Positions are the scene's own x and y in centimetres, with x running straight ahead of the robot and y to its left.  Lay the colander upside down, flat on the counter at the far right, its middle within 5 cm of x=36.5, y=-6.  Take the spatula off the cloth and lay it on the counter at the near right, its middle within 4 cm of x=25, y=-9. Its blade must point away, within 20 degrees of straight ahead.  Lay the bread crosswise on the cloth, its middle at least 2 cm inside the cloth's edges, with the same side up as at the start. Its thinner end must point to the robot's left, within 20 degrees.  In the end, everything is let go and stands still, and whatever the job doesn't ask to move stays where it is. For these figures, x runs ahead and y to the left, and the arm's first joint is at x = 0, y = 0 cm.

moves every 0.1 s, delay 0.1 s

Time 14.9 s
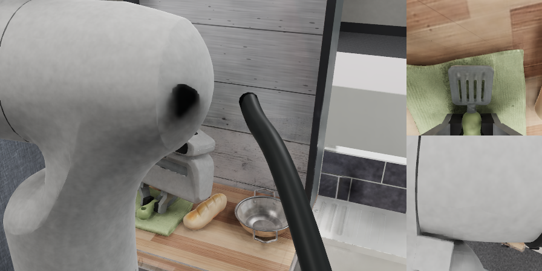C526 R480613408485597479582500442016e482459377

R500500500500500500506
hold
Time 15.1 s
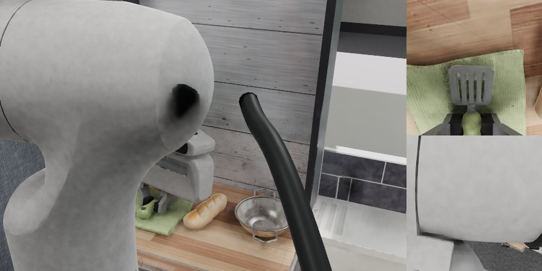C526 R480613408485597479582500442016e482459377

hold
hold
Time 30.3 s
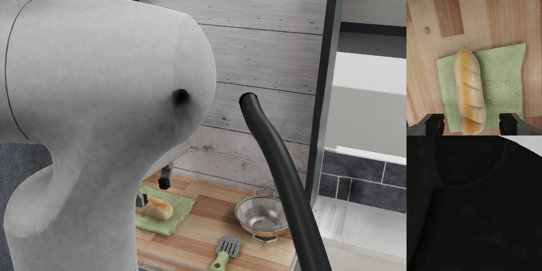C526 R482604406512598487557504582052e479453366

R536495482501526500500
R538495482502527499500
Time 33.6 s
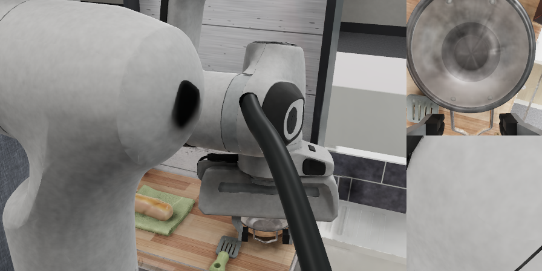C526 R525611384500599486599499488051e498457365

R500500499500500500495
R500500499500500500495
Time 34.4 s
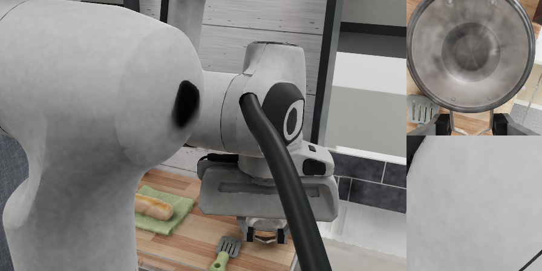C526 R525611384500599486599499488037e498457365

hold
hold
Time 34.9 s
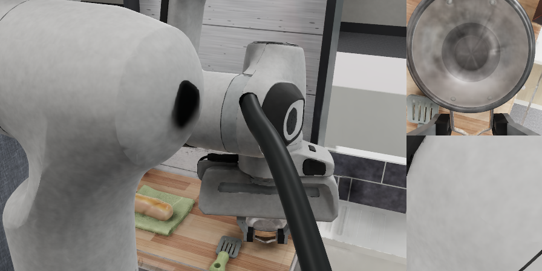C526 R525611384500599486599499488037e498457365

R495482504497496501500
R491475505495492501500
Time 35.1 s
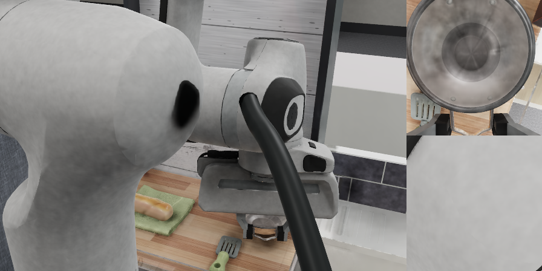C526 R525609384499599485599499490037e496455363

R485472508493485501500
R485473509493481500500
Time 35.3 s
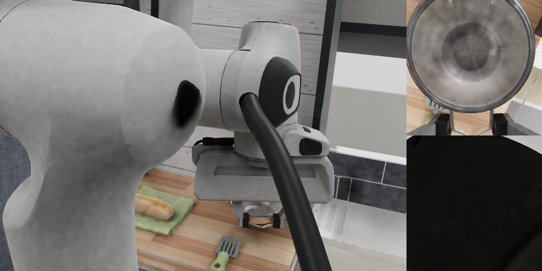C526 R522603386499598481600500499037e492452358

R488482505495486499500
R492488503497491499500
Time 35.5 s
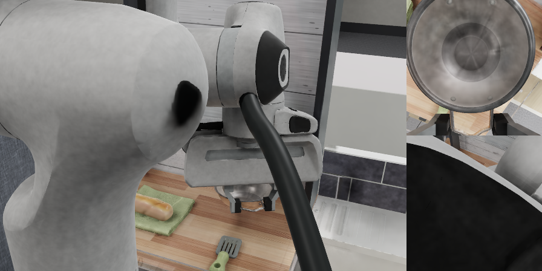C526 R519598388502597476599500512037e488449353

R497495500499496500500
R499498500
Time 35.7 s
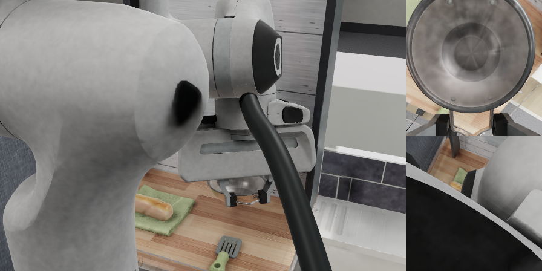C526 R518596388504597475598500517037e486448350

hold
hold
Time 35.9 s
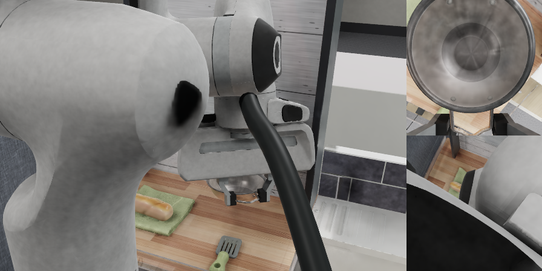C526 R518596388504597475598500518037e486448350

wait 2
R500498500498496499500
R500496501497493499500
R501492503494486498500
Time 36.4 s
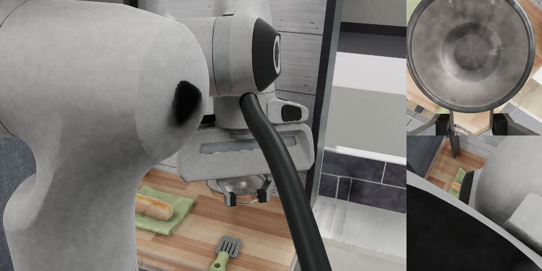C526 R518596388505596474598500521037e485448350

R502490504492480497500
R502489504491477495500
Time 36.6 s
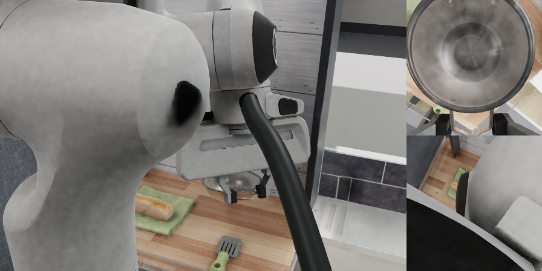C526 R518594389510595470594501534037e484448349

R502489504491476495500
R502489503491476494500
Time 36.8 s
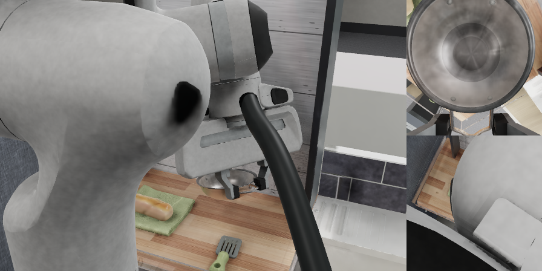C526 R518592390519592466587501550037e483447348

R503488504492477493500
R503489504494477492500
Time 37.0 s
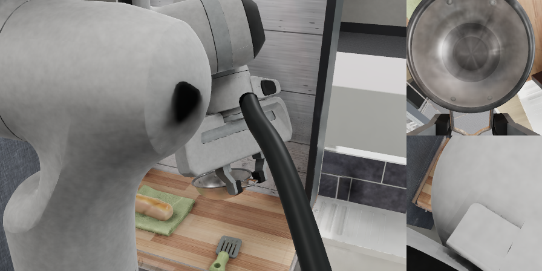C526 R519590390529589465576501565037e482447347

R502489504494476492500
R503490503493477490500
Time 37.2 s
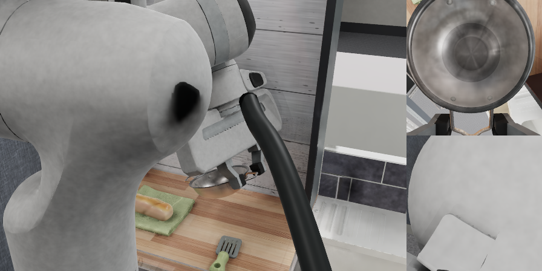C526 R519588391540585467563501577037e480447346

R503490505493479487500
R506491507493481484500
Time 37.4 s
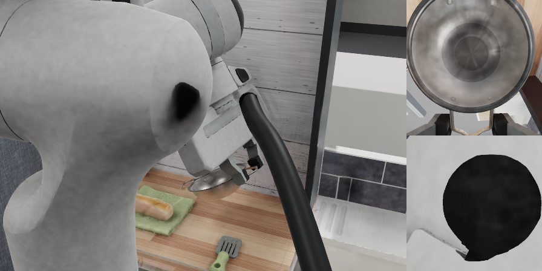C526 R520586392552580470549501587037e479446345

R507492508493483482500
R508494508494484480500
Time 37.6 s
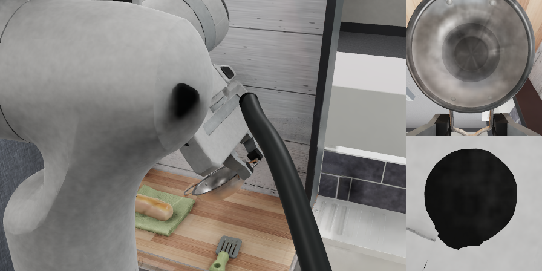C526 R521583393565572474537501593037e478446346

R507494510495483479500
R507494510497483479500
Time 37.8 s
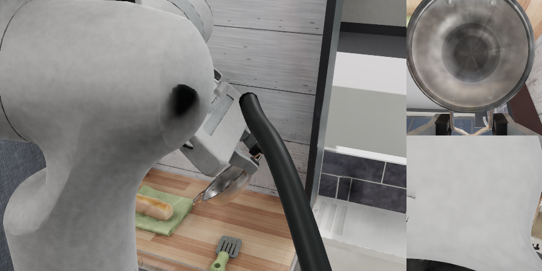C526 R523582395578560479525501597037e477447349

R507494509498484479500
R507496508499486479500
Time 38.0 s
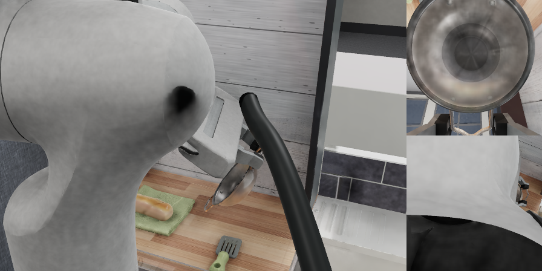C526 R524580397588546488513501599037e476448354

R506497509499487478500
R506500510500489476500
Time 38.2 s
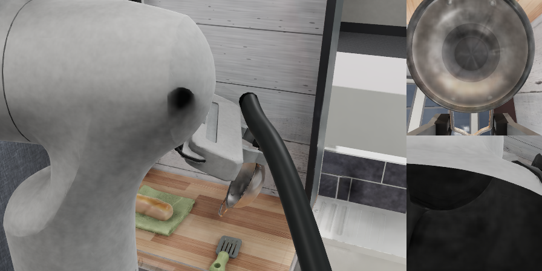C526 R526579399595532497503501600037e476450360

R506503510502491475500
R505506509502493475500
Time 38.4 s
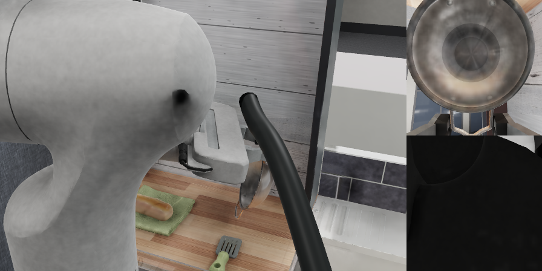C526 R527578400599514504495501600037e476455370

R505505509502494477500
R504503507502496483500
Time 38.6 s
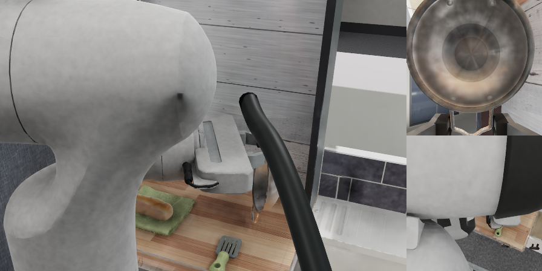C526 R528579402599496510490501600037e475463382

R503502504502497489500
R500499502502499496500
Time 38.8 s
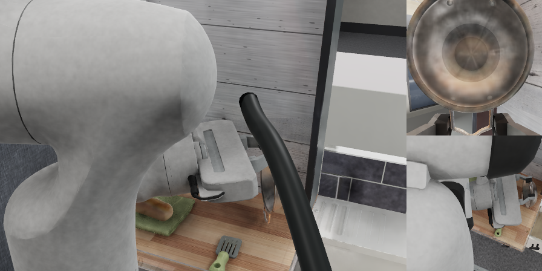C526 R529580403598485512488502599037e474469390

hold
hold
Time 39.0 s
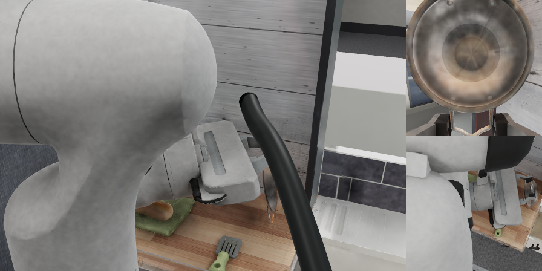C526 R529580403598482512488501599037e474471391

hold
hold
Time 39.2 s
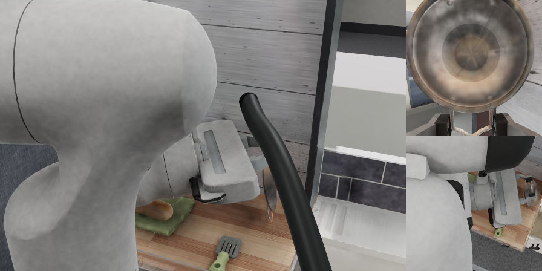C526 R529580403598483512488500599037e474471391

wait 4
R500501500
R499503500
R498504500
R498504500
R498504500
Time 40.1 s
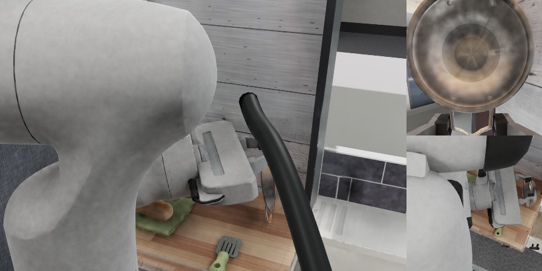C526 R529581403598483512487500599037e474471391

R498503500
R498504500
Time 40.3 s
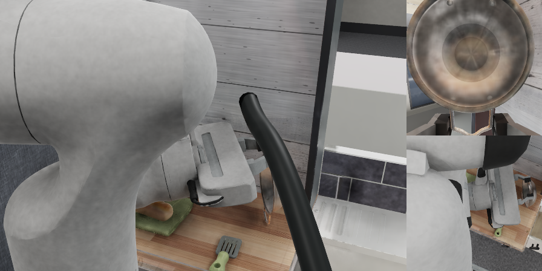C526 R528581403598483512487500599037e473471392

R498505500
R498505500
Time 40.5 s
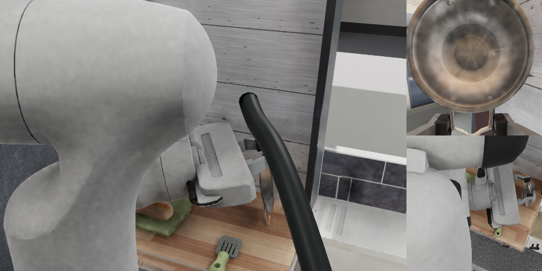C526 R528581403598482512488500599037e473472392

R500500500
hold
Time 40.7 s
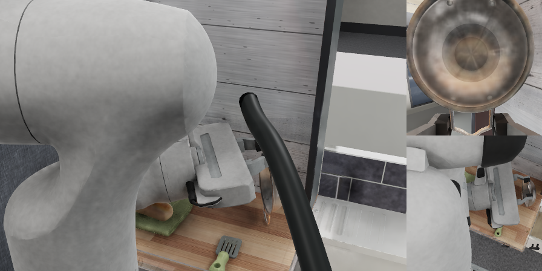C526 R528581403598482512488500599037e473472392

hold
hold
